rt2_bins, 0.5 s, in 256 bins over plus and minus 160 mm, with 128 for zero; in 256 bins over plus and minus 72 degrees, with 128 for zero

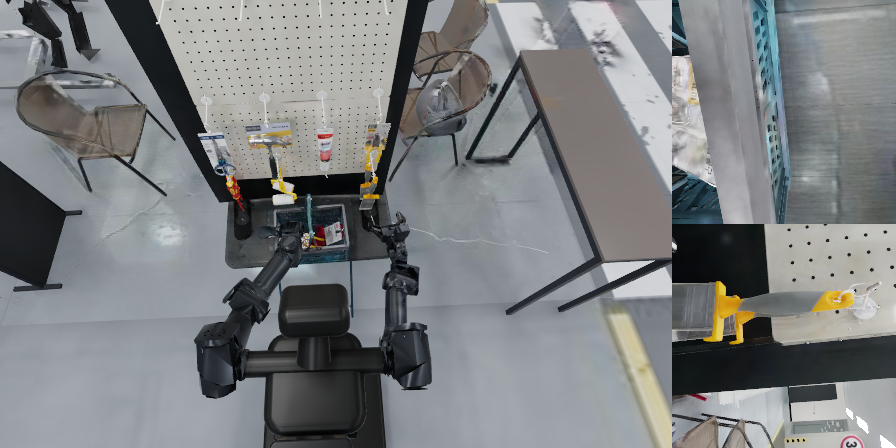R 606 -259 215, 98 22 -1, 21 -97 -11, 107. L 563 105 72, 26 0 -97, 97 1 26, 88. Camera -114 -36 1505, 46 -2 -89, -3 -100 1

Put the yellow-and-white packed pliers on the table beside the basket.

0 128 128 128 128 128 128 0 128 127 126 128 128 128 44
